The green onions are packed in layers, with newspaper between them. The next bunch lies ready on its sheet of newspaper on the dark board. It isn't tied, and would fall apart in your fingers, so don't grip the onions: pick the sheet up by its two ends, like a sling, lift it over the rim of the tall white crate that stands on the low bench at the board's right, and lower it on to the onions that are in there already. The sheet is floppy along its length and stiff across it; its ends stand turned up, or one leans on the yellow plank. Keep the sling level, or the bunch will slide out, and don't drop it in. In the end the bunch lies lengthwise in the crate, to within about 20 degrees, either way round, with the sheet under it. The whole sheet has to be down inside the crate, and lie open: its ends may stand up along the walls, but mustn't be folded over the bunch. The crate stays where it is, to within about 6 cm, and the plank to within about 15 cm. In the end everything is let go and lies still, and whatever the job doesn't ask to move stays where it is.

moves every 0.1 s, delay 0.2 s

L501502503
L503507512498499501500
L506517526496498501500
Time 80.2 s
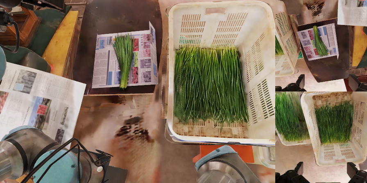C565 R599586316511586549402500521087 L436586352510587549402500521087

L509529543494497502500
L511543560491496503500
L510561576489495504500
L507580588487494504500
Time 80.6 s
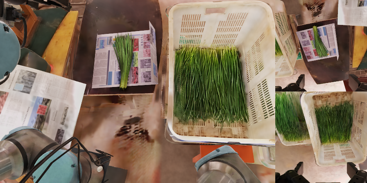C565 R599586316511586549402500521087 L437591359508589546402499519087

L501600596485493504500
L498583575488494503500
L491598575487494503500
L483614574486493502500
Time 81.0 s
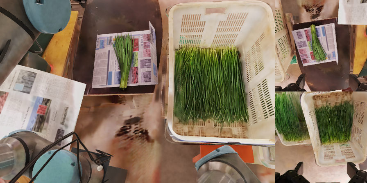C565 R599586316511586549402500521087 L439610380503593536401498514087

L485593558489495502500
L477612559487494501500
L470628555486494501500
L474605542489495500500
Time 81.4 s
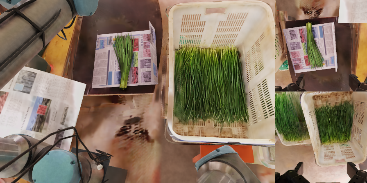C565 R599586316511586549402500521087 L436631394500596527401498510087

L467621538488494500500
L462630530487494500500
L469604521490495500500
L465612515489494499500
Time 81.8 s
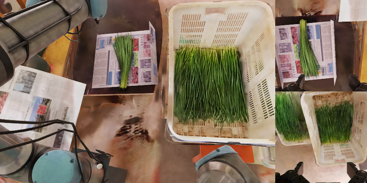C565 R599586316511586549402500521087 L429659405499599517400498506087

L465612509490494499500
L464611504490494499500
L467601500491495499500
L474578497493496499500
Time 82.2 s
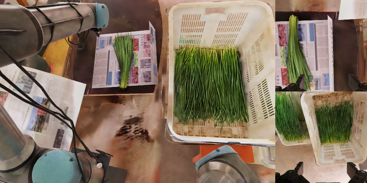C565 R599586316511586549402500521087 L419690410499600506400499500087

L483552497495498499500
L490531498497499499500
L495516499
L497508500
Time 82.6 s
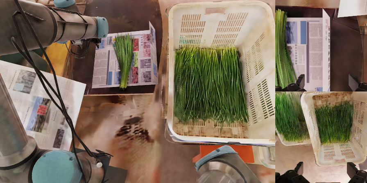C565 R599586316511586549402500521087 L414707409500600501400500497087

L498504500
L499502500
hold
hold
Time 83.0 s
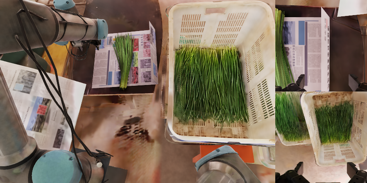C565 R599586316511586549402500521087 L413709409500600500400500497087

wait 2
R500500502
R501499507499499501500
R503499515497499503500
R504499527495498504500
R505501540493497506500
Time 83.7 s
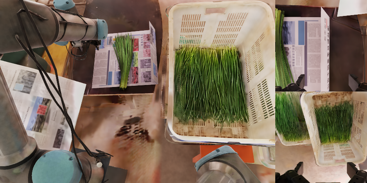C565 R599586317510587549402500521087 L413709409500600500400500497087

R504505555491497507500
R501511571489496507500
R494519587487496507500
R485530603485495506500
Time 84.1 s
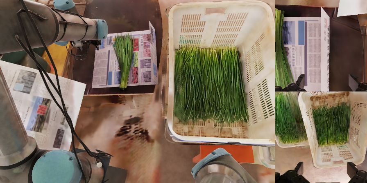C565 R600587327505590544402496519087 L413709409500600500400500497087

R471543618483494505500
R473537594487496503500
R459549602486495502500
R442562608486495500500
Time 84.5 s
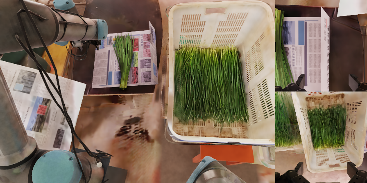C565 R596594352498595532401493515087 L413709409500600500400500497087

R450552587489496500500
R431567596487495498500
R446552569491497498500
R425569579489496496500
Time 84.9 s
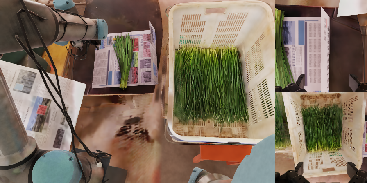C565 R584607374497598522401494512087 L413709409500600500400500497087

R403587584489495494500
R417573567491496495500
R396589568491495494500
R421567547493496495500
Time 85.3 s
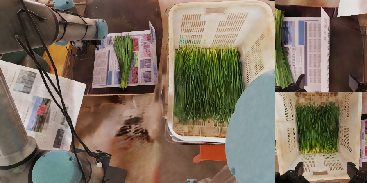C565 R569621391499599514400498510087 L413709409500600500400500497087

R402583548493496494500
R425564534495497495500
R405580533494496493500
R391592529494495492500
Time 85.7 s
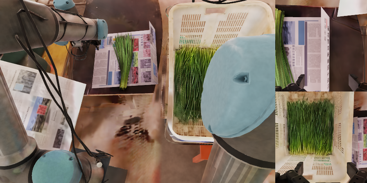C565 R544642405504600506400503506087 L413709409500600500400500497087

R410576521496496493500
R401584516496496492500
R402585508497496492500
R424566505498497494500
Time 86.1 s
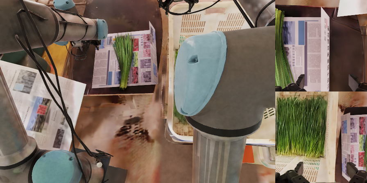C565 R521661411510600502400510502087 L413709409500600500400500497087

R426565500498497494500
R437556498498497495500
R449546497499498496500
R465532497499498497500
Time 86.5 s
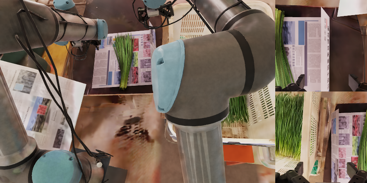C565 R502678412515599501401515499087 L413709409500600500400500497087

R479520498
R489511499
R494505500
R497503500
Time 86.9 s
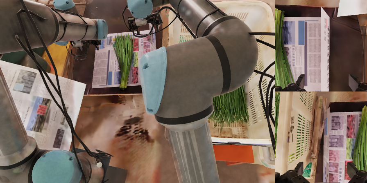C565 R493685411517598500402517497087 L413709409500600500400500497087

hold
hold
hold
hold
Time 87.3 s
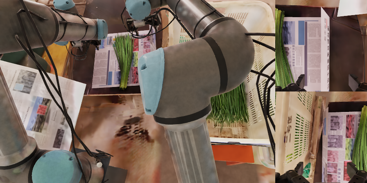C565 R493686411518598500402518497087 L413709409500600500400500497087

hold
R501505500 L500503500
R502511500 L500506501
R502517500 L500509501
R502522499 L500512500
R502523499 L500512500
R502524499 L500512500
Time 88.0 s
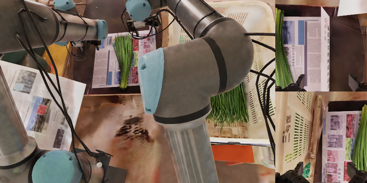C565 R493689411518598500402518497087 L413710409500600500400500497087

R502524499 L500512500
R502525499 L500513499
R502525499 L500514499
R502525500 L500514499
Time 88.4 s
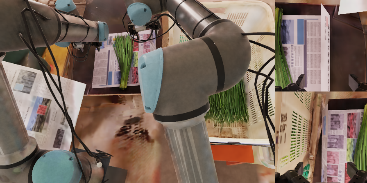C565 R493694411518598500402518497087 L413713409500600500400500497087

R502526500 L500514499
R502526499 L500514499
R502526499 L500514499
R502526499 L500514499
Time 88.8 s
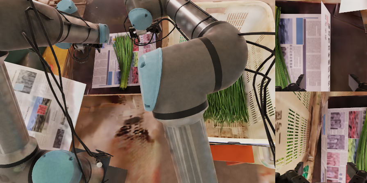C565 R493700412518598500402518497087 L413716409500600500400500497087

R503526499 L500513500
R503526499 L500513500
R503526499 L500513500
R502526499 L500513500
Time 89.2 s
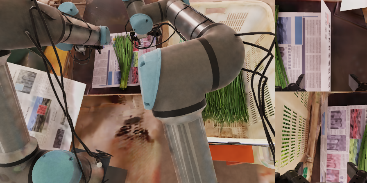C565 R494705412518598500402518497087 L413719409500600500400500497087

R502526499 L500513500
R502525499 L500513500
R503525499 L500513500
R503525499 L500513500
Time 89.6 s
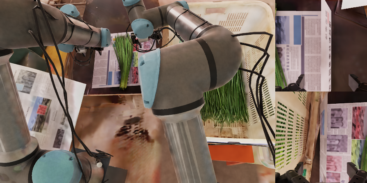C565 R494711412518598500402518497087 L413722409500600500400500497087

R503524499 L500513500
R503523499 L500512500
R503521499 L500511500
R503519499 L500510500
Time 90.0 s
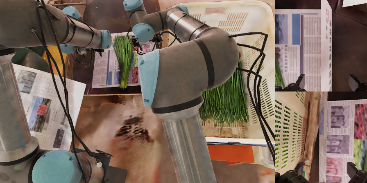C565 R495717412518598500402518497087 L413725409500600500400500497087

R502516499 L500508500
R502514499500501500462 L500507500500500501462
R502513499500501500462 L500507500500500501462
R502512499500500500462 L500506500500500501462
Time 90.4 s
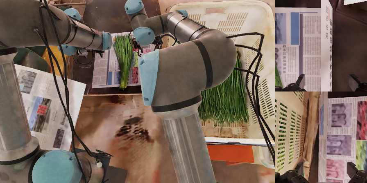C565 R495721412518598500402518497087 L413727409500600500400500497087

R503512499 L500506500
R503511499500500500478 L500506500500500500475
R503510499500500500493 L500506500500500500489
R502509499 L500505500
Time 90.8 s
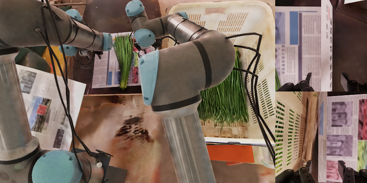C565 R495724412518598501402518498049 L413728409500600500400500497049

R502508499 L500505500
R502508499 L500504500
R502507499 L500504500
R502507499 L500503500
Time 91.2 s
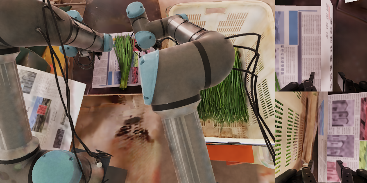C565 R496726412517598501402517498049 L413729409500600500400500497050

R501506499 L500503500
R501506499 L500503501
R501505499 L500503501
R501505499 L500503501
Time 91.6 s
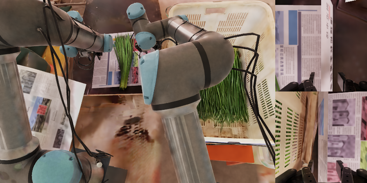C565 R496727412517598501402517498049 L413730409500600500400500497050

R502505500 L500503500
R502505500 L500503500
R502505500 L500503500
R501505500 L500502500
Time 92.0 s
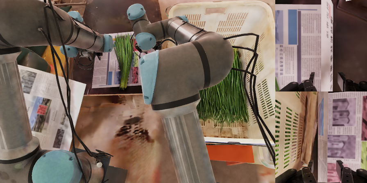C565 R496728411517598501402518498049 L413730409500600500400500497050

R501505500 L500502500
R501504500
R501503500
hold
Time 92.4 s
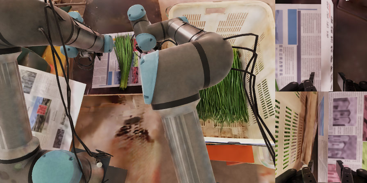C565 R496729411518598501402518498049 L413731409500600500400500497050

hold
hold
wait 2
R500500499500500500460 L500500500500500500460
R500499499500500500460 L500500500500500500460
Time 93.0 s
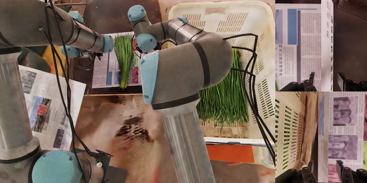C565 R497730412518598501402518498049 L413731409500600500400500497050

R501499499500500500460 L499500500500500500460
hold
R501498500500500500465 L499500500500500500462
R501498501500500500481 L499500500500500500476
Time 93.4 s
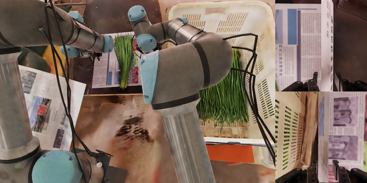C565 R497730411518598500402518498027 L413731409500600500400500497031

R498498501500500500488 L499497498500500500483
R498498501500500501489 L499494497500500500485
R496493501500500502489 L502489497500500499486
R493488501500500504490 L504483498500500499487
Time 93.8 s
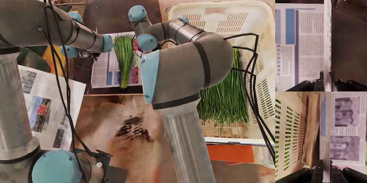C565 R498730411518598500402518498011 L412731409499600500400499497014

R490483501500500505490 L507479499500500499488
R489481501500500506490 L508479499500500499488
R488479500500499506490 L509478499
R488478500500499506490 L510477499
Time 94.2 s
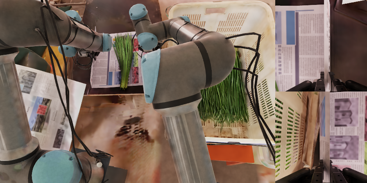C565 R498728411516599500401516498010 L411727409499600500400499497012

R487477500500499507490 L510476499
R488476499500499506490 L510476499
R488476499500500506490 L509475500
R489475499500500506490 L509475499
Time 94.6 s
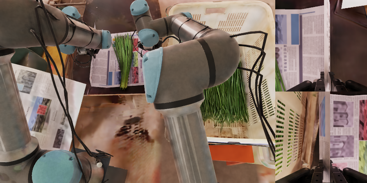C565 R497723412512599500401512498011 L413722409499600500400499497012

R490476499500500506490 L508475499
R491476499500500505490 L508475499500500499491
R493476499500500505490 L507475499500500499493
R493476499500500504491 L507475499
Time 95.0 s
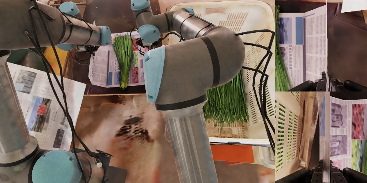C565 R495717412508600500400508498009 L414716409499600501400499497003

R494476499500500504493 L504474499
R495476499500500503500 L503474500
R497474500 L503473500
R497474501500500503500 L503473501
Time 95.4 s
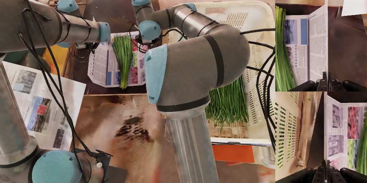C565 R493712411504600500400504498003 L416710408500600500400500497003

R497474501 L503473501
R498474501 L503473501
R498473501 L502473501
R498473502501500502497 L502473501
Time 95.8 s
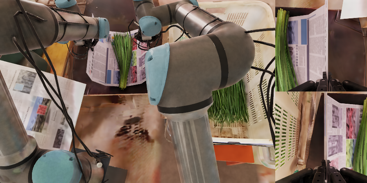C565 R492706411502600499400502498003 L416705408500600500400500497003

R498472502 L502473501
R499472502 L501473501
R499472501 L501473501
R499478501 L501479501
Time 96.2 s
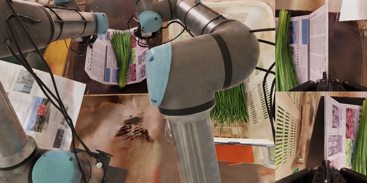C565 R492701411501600500400501498003 L416699408500600500400500497003

R499484501 L501485501
R499490502 L501490501
R499494502 L501494500
R499496502 L501496500
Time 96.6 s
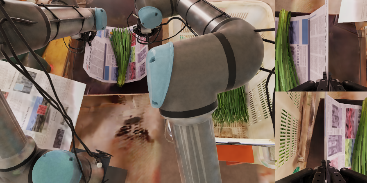C565 R492696411501600500400501498003 L417695408500600500400500497003

R500498501
hold
hold
L499502500
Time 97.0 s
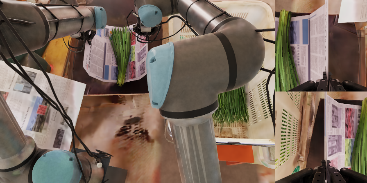C565 R492695411501600500400501498003 L417693409500600501400500497003

L499502500
L499502500
L499502500
L499502499
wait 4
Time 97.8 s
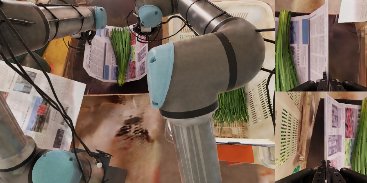C565 R492695411501600500400501498003 L417693408500600501400500497003

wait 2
R500494500 L501493500
R500488500 L501487500
R500485500 L501484501
R500479501 L502479502
R501476501 L503476502
R502474501 L503475501
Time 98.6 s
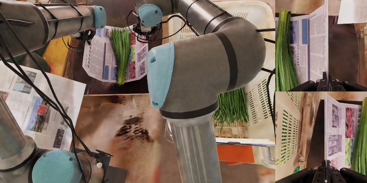C565 R492693411501600500400501498003 L417691408500600500400500497003

R502473501 L504473501
R502472501 L504473501
R502472500 L504473501
R503472500 L505473500
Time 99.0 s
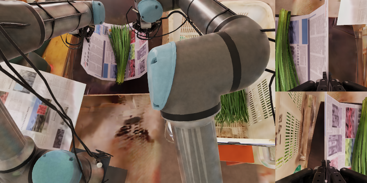C565 R492688411501600500400501498003 L417686408500600500400500497003

R504473500 L506473500
R505473499 L506473500
R506473499 L507473500
R506473499 L507473499
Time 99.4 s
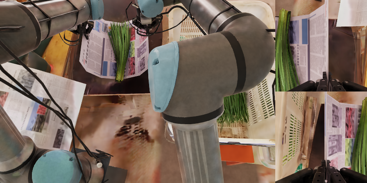C565 R493682410501600500400501498003 L418680408500600500400500497003

R506473499 L507473499
R506473499 L508473499
R507473498 L509474499
R508473498 L510474499
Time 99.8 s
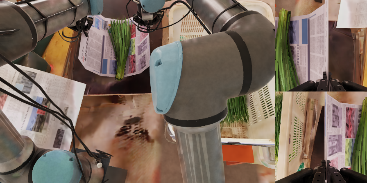C565 R494677410501600500400501498003 L419675407500600500400500497003

R509474498 L511474499
R509474498 L511474498
R509474498 L511475498
R510475497 L511475498501501500497
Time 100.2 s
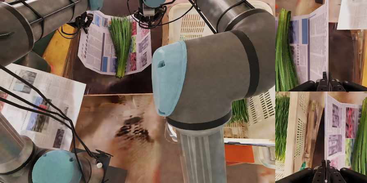C565 R497670409501600500400501498003 L421669407500600500400500497003

R511475497 L512476498
R512475497 L513476498
R512476496 L514476497
R512477495 L514476497
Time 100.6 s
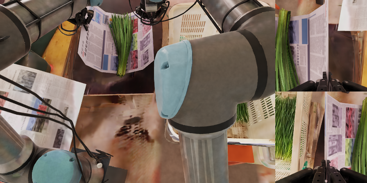C565 R499665409501600500400501498003 L424664406500600500400500497003

R512477495 L514476497
R513478495 L514477497
R514479495 L515478496
R515479495 L516478496
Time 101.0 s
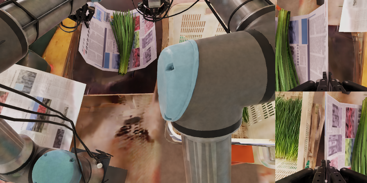C565 R502660408501600500400501498003 L427659405500600500400500498003

R515479494 L517478496
R516479494 L517478496
R516480494 L517479496
R516481494 L517480496
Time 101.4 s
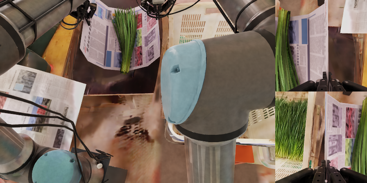C565 R505656407501600500400501498003 L430655404500600500400500498003

R517482494500501500497 L518481496500501500497
R517482493 L519481495
R518482493 L519481495
R518482493 L519481495
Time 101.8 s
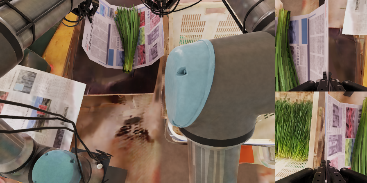C565 R509652405501600500400501498003 L434650403500600500400500498003

R518482494 L519482495
R518483493 L520483495
R519484493 L520483495
R519485493 L521484494
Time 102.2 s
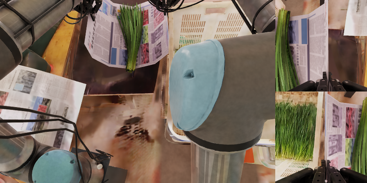C565 R514648404501600500400501498003 L438647402500600500400500498003

R520486493 L521484494
R520486492 L521484494
R520486492 L521485494
R520487492 L522485494
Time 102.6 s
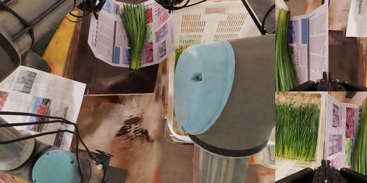C565 R519644402501600500400501499003 L444643400500600500400500499003

R520487492 L522486494501501500497
R521488492500501500497 L522487494
R521488492 L523487494
R521489492 L523487494
